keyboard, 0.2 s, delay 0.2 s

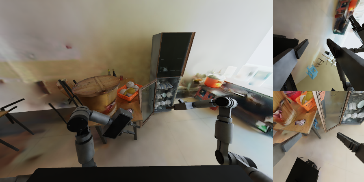R 289 461 477, -44 68 59, 90 26 36, 92. L -14 448 274, 70 69 17, 63 -71 31, 45. Base. Head 0 32. Camera 704, -1 52 85, 100 2 0

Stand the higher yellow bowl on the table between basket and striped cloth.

R> r1 L> x1
